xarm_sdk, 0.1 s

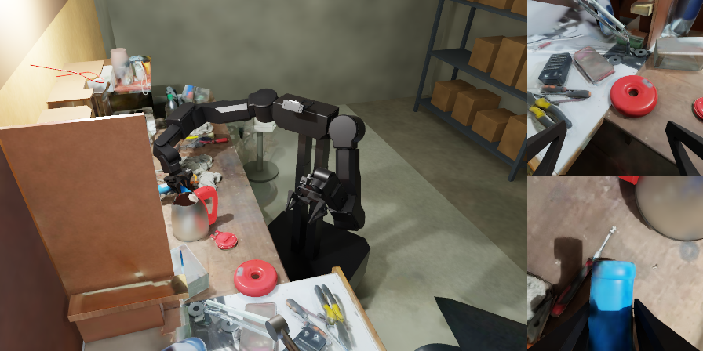R 547 -333 64, 2 37 -93, 100 -6 -1, 39. L 551 238 210, 88 -7 -46, -12 -99 -7, 99. Base. Camera 1465 722 1077, -68 -47 -56, -57 82 0
right.set_servo_cartesian([547.2, -333.3, 64.2, -179.6, -21.8, 86.3])
right.set_gripper_position(333)
left.set_servo_cartesian([551.1, 237.6, 209.6, -171.2, -62.2, -14.6])
left.set_gripper_position(841)
base.move(0.0, 0.0, 0.0)

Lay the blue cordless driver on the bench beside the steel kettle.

right.set_servo_cartesian([556.4, -335.0, 53.5, -180.0, -21.7, 86.2])
right.set_gripper_position(0)
left.set_servo_cartesian([551.2, 237.6, 209.6, -171.2, -62.2, -14.6])
